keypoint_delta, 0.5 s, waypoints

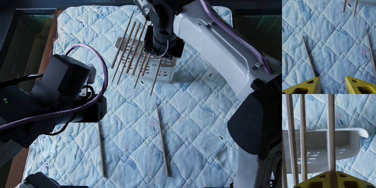R 55 520 389, 3 95 31, 96 5 -27, 5. L -128 514 219, 23 88 43, 97 -21 -8, 27. Camera 698, -2 90 44, 100 2 0

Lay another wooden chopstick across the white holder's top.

R478509529518502495509500496 L481613420514467543513489524
